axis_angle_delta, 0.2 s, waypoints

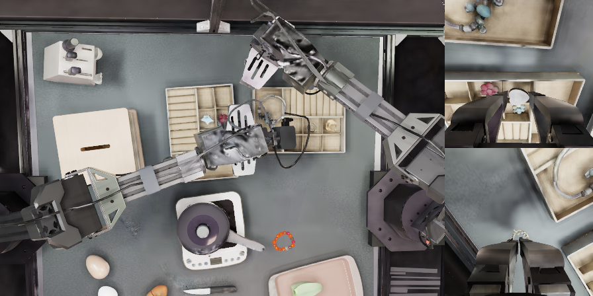R 346 -99 38, -4 -4 -100, -87 49 1, 0. L 171 -39 36, -2 14 -99, -100 -8 1, 26. Camera 211 39 868, -7 -7 -99, -1 -100 7

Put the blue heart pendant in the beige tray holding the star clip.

left position: -0.1 -0.1 0.7; rotation: -0.80 -0.48 -0.37 0.9; gripper: 0.0
